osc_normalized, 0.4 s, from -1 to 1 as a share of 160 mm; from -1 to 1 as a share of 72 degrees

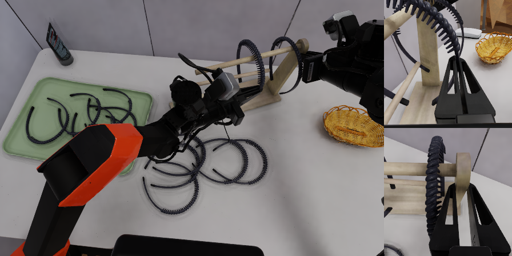R 501 -218 215, 78 36 -51, 42 -91 0, 11. L 415 -117 184, 49 -87 3, -86 -49 -10, 2. Camera 67 -3 657, 44 5 -89, 11 -99 0

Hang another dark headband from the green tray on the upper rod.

[0.000, 0.000, 0.000, 0.000, 0.000, 0.000, 1.00, 0.144, -0.340, -0.017, -0.009, 0.012, -0.003, 1.00]
